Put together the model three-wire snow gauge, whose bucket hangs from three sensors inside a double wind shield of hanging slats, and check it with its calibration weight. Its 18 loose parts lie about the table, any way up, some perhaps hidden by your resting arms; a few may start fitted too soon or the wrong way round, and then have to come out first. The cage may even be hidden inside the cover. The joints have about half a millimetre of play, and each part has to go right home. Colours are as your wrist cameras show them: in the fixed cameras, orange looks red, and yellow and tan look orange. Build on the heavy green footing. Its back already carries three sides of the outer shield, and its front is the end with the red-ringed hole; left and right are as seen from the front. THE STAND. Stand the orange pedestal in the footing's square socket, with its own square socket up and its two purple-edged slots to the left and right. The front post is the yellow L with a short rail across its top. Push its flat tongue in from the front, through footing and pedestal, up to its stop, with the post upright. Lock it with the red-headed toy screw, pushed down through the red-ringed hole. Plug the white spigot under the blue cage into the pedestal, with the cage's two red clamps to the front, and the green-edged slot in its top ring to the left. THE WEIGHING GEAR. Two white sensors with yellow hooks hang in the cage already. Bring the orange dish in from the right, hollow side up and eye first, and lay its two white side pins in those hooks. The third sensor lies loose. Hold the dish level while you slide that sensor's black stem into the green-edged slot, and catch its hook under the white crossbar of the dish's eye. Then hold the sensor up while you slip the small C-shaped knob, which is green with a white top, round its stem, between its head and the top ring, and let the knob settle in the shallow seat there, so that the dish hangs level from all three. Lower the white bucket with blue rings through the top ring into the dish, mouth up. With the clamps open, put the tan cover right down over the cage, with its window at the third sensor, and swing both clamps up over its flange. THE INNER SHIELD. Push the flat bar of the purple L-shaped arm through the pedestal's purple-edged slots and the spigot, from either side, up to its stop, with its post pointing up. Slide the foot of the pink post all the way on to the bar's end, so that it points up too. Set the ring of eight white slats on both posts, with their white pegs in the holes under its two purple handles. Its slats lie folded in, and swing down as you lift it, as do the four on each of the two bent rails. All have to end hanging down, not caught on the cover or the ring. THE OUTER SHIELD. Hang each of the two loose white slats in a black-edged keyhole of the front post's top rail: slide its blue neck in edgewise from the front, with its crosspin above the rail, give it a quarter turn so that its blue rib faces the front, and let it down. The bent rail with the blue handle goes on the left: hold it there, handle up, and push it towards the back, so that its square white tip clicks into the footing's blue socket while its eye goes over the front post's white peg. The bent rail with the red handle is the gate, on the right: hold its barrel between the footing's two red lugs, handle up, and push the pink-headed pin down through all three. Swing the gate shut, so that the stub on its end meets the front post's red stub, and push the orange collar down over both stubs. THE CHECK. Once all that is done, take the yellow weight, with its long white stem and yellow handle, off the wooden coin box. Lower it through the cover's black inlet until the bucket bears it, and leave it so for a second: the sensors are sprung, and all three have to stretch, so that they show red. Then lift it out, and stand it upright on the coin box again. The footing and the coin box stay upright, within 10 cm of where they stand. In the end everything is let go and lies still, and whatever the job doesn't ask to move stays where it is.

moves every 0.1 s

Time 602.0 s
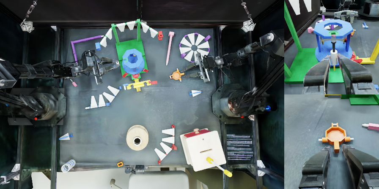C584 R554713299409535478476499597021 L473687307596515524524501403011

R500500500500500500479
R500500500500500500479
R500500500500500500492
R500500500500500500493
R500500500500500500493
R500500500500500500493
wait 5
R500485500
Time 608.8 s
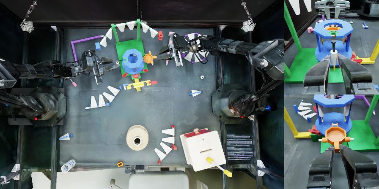C584 R515692315408535483482498598008 L473687307596515524524501403011

R495500499
R495501499
R496501498
R496502498
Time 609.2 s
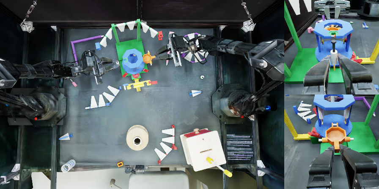C584 R514692314408534483482498598008 L473687307596515524524501403011

R497502499
R496503499499499500493
R495503499
R495504497
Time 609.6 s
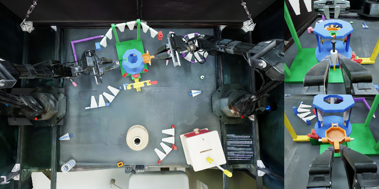C584 R512691315407534483481498598008 L473687307596515524524501403011

R495504497
R496504497
R496504499
R496505498
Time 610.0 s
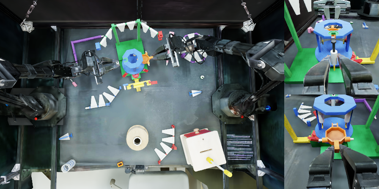C584 R511691314407534483481498598008 L473687307596515524524501403011

R496504499
R496504499
R496504499
R496505498
